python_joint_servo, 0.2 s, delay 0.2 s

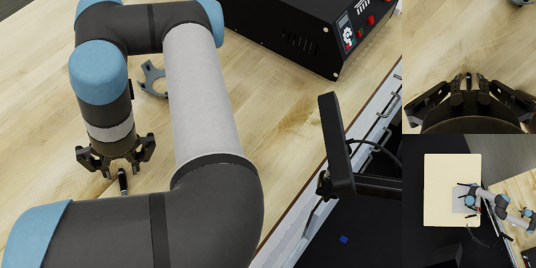R joints -203 -40 48 76 -271 174, 643 -130 26, 10 -3 -99, -30 -96 0, 38. Camera 145 0 773, 52 -31 -79, -51 -86 1
arm.servo_j([-3.551, -0.691, 0.833, 1.324, -4.723, 3.033])
arm.gripper.move(0.038)

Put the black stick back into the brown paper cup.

arm.servo_j([-3.549, -0.688, 0.836, 1.318, -4.724, 3.027])
arm.gripper.move(0.000)
